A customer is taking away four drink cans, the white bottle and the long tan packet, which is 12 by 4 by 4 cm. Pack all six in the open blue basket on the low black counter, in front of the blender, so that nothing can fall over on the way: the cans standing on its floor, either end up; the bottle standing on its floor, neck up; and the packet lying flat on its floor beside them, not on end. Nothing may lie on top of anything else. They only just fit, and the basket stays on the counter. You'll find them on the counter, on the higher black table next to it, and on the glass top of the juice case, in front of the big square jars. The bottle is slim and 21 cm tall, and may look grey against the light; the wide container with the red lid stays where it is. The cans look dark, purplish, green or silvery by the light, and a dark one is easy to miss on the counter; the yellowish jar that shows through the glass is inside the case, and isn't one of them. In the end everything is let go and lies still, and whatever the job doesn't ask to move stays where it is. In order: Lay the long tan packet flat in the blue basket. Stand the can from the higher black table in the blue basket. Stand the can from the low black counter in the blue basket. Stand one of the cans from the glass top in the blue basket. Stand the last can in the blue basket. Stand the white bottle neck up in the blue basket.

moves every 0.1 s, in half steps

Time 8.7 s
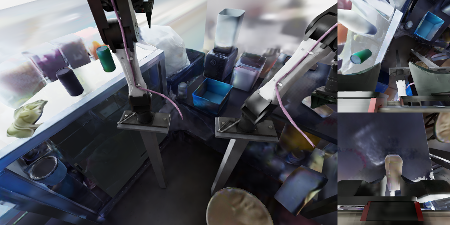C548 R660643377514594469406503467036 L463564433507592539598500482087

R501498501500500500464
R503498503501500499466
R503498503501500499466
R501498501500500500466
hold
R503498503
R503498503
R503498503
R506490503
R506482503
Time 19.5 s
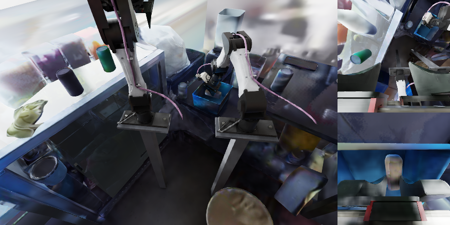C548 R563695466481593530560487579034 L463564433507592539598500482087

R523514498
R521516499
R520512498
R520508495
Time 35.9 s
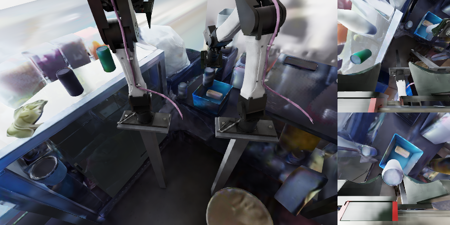C548 R547636449506582556599502486062 L463564433507592539598500482087

R500492500
R500492500
R499492499
R499494499
R499496499
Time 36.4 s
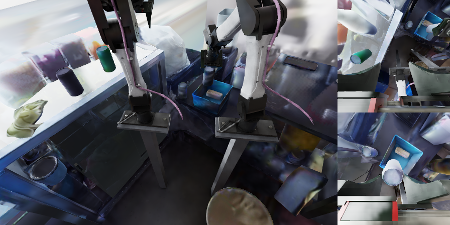C548 R547635450506582557599503486062 L463564433507592539598500482087

hold
R500504494
R500504494
R500504494
R500504494
R500504494
R500504494
R502504496
R500504497
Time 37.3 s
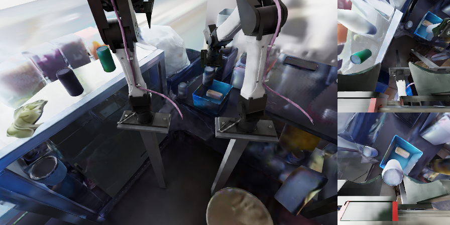C548 R547635449506582558599503486062 L463564433507592539598500482087

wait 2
R497518500497500500490
R496534501
R496560504493500501490
R497588500487500498490
R500612492482500498490
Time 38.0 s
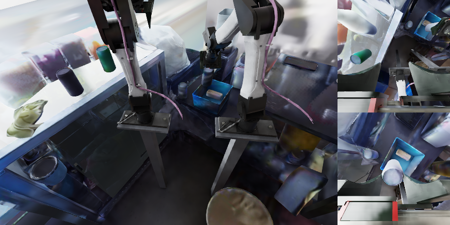C548 R546640452505581559599503486062 L463564433507592539598500482087

R502616490482502498490
R502610490484502498490
R502608490486502497490
R503610489487502498490
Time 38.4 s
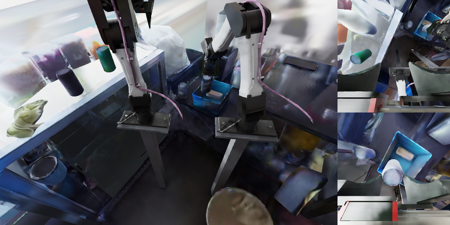C548 R546653453506582557599502486062 L463564433507592539598500482087

R505610487487502498490
R505610485489502497490
R505608485489502497490
R503582483489502497490
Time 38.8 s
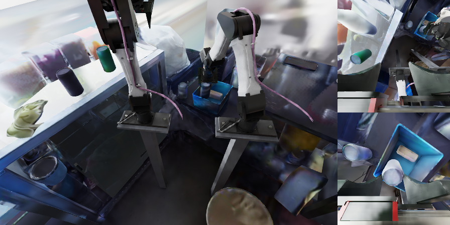C548 R546666453506583555599502486062 L463564433507592539598500482087

R495570489486502497490
R483560500487502498490
R484552507490502498490
R483546502493502498490
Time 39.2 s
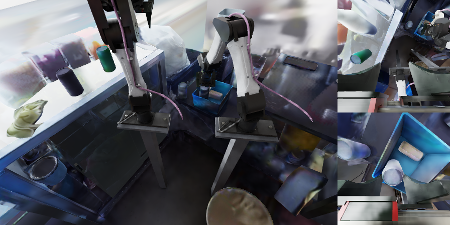C548 R543672452506585552599501487062 L463564433507592539598500482087

R483542497493504498490
R482540495494504497490
R489536497494504497490
R494536497494504497490
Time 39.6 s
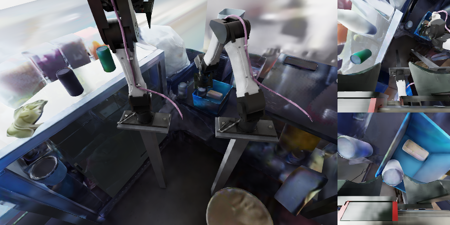C548 R540674452505586551599501488062 L463564433507592539598500482087

R497536500496506496490
R494540497496506496490
R496538496496504496490
R497538497494504497490
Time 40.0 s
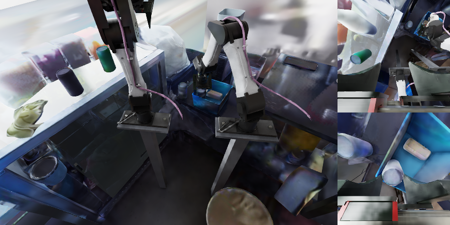C548 R539676451506586551599501487062 L463564433507592539598500482087

R500538500
R501534501
R503532500
R503530500
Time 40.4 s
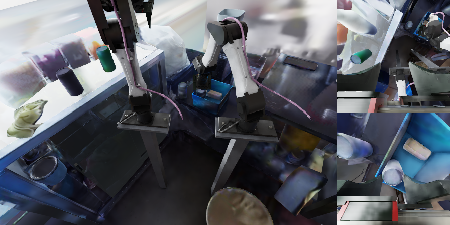C548 R538677451506586550599501486062 L463564433507592539598500482087

R503528500
R503528500
R503530500
R503524497
R501514499
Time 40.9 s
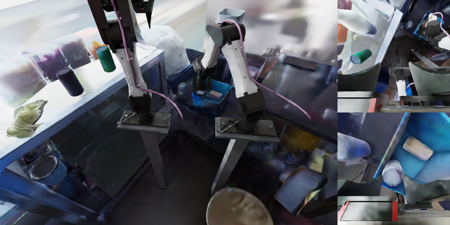C548 R539680451508587549599499485062 L463564433507592539598500482087

R500504500
hold
hold
hold
hold
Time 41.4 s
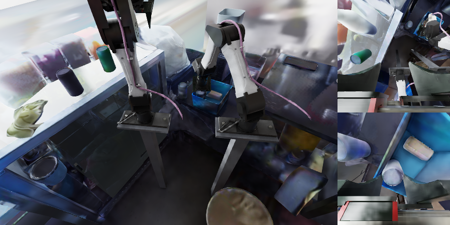C548 R538680451508587549599500485062 L463564433507592539598500482087

R501500499500500500514
R501500499500500500509
R501500499500500500507
R502504493
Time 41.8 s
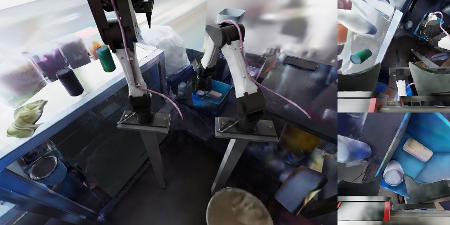C548 R538680452508586550599500485071 L463564433507592539598500482087

R503504492
R503504492
R503504492
R503504492
R502504490
R502498493
R500492494
R500476497
R497458500
R493434510501498501500
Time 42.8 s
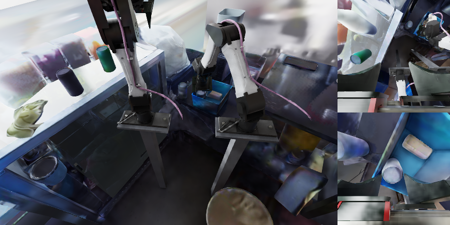C548 R539679450509588547599498485070 L463564433507592539598500482087

R488414522507494502500
R478418529510486505500
R471430530510476505500
R455452531508464506500
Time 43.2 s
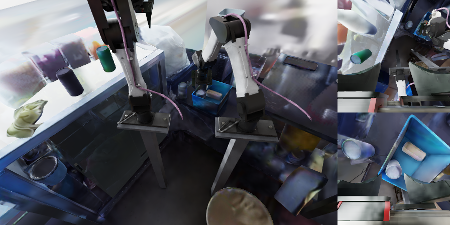C548 R538670453507586550599499489070 L463564433507592539598500482087

R444466537510454507500
R431472546513448507500
R425476552514446509500
R424488547513444507500
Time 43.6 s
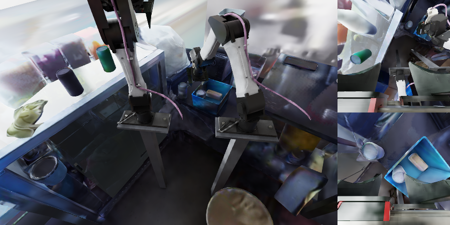C548 R530665460493583556599502511070 L463564433507592539598500482087

R428502538510444507500
R449514518504458504500
R453518511503460503500
R451514516504462504500
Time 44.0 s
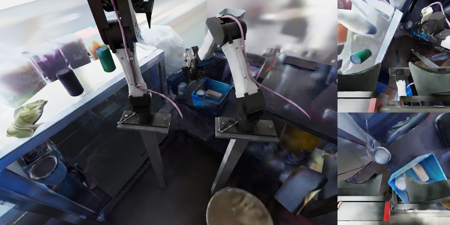C548 R523666463480580557595502530070 L463564433507592539598500482087

R448510521505462506500
R460508513504470504500
R466510510504474504500
R469510510503474503500
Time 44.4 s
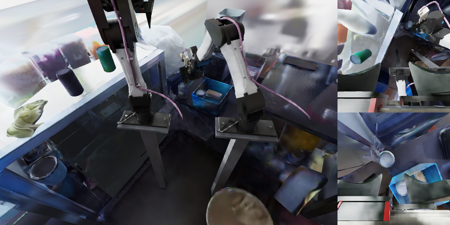C548 R519666466473578556591502541070 L463564433507592539598500482087

R467512512503474503500
R466512510501474504500
R469512508501478504500
R470512506501478504500
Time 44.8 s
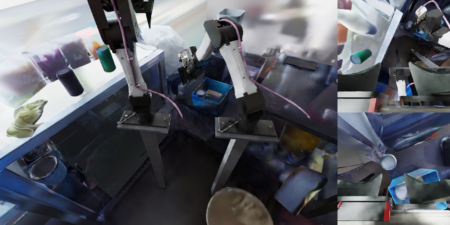C548 R517667467468577555588502548070 L463564433507592539598500482087

R470512506501478504500
R474510505501482504500
R477508502501486504500
R482506501501488504500
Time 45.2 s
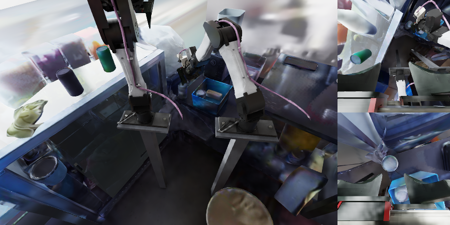C548 R515667468465576554585502552070 L463564433507592539598500482087

R483508500500490503500
R484510498497492503500
R484510498497492503500
R487508498499494501500
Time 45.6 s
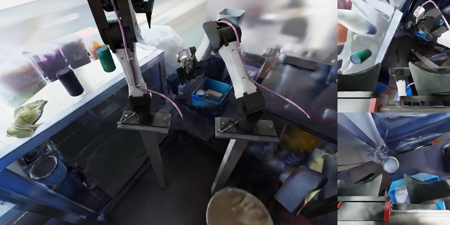C548 R514668468463576554584503555070 L463564433507592539598500482087

R492506497
R496502498
hold
hold
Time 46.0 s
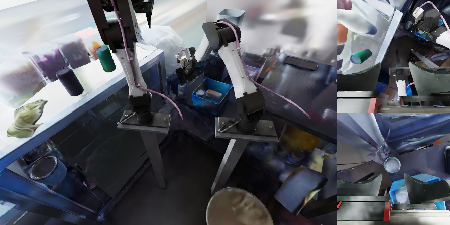C548 R513668468462576553583503556070 L463564433507592539598500482087

hold
R496514501500500500516
R489526503500500500516
R484540507500500500510
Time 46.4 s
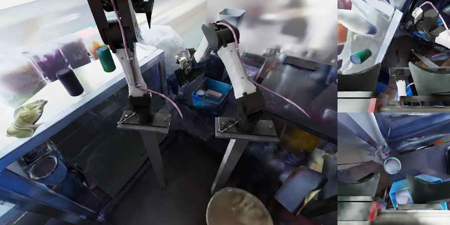C548 R512671468462576552583503556086 L463564433507592539598500482087

R483540511
R487534515
R491524517
R494512514
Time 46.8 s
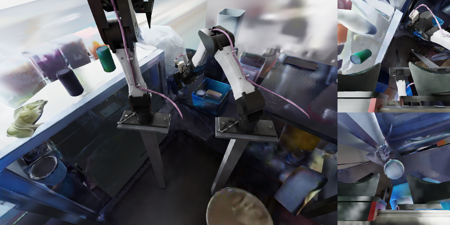C548 R510677469461577551582503557086 L463564433507592539598500482087

R495508513
R495508513
R495510513
R495514510
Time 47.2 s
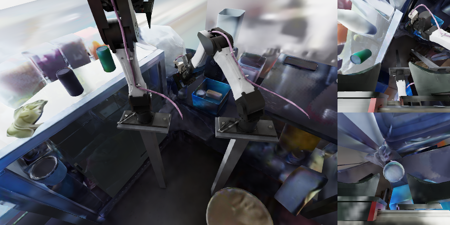C548 R509679471461576551582503557086 L463564433507592539598500482087

R495514510
R495510510
R497504508
R500500508
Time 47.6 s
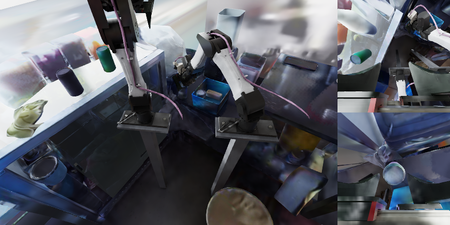C548 R509681471461576551582503558086 L463564433507592539598500482087

R501498507
R501498504
R501500504
R501500504
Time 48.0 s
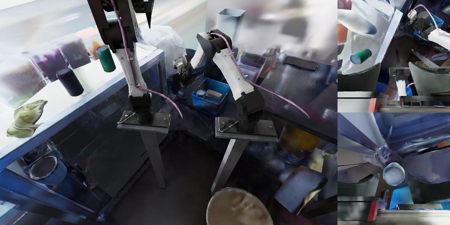C548 R508681472461576552582503558086 L463564433507592539598500482087

hold
hold
hold
hold
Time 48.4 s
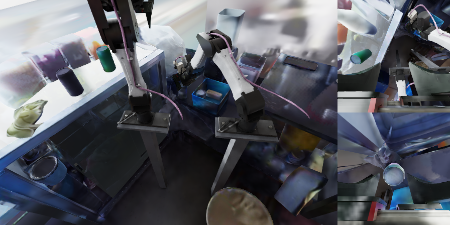C548 R508681472461576552582504557086 L463564433507592539598500482087

hold
R503502500500502500460
R501500499500500500460
R501500499500500500460
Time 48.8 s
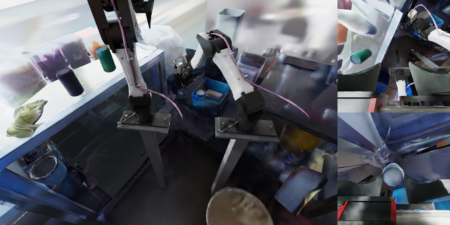C548 R508681472462576553583503556064 L463564433507592539598500482087

R500502497499500501460
R500502497499500501460
R500502497500500500460
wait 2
R501492499
R500484500
R500460503
R500438506500502500490
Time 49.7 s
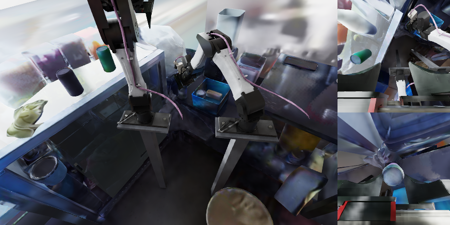C548 R509681472462576552583503556064 L463564433507592539598500482087

R510402507501508501490
R517368512507516504490
R535330517514526509490
R520338536521522510490
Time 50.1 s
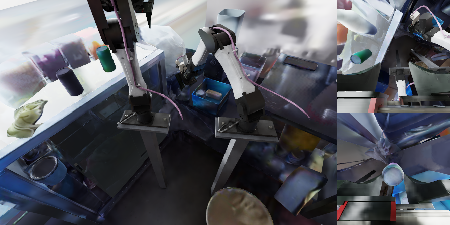C548 R513674465467581549586505550064 L463564433507592539598500482087

R506360550524514511490
R526358542522520509490
R556358516518528508490
R550368518518526508490
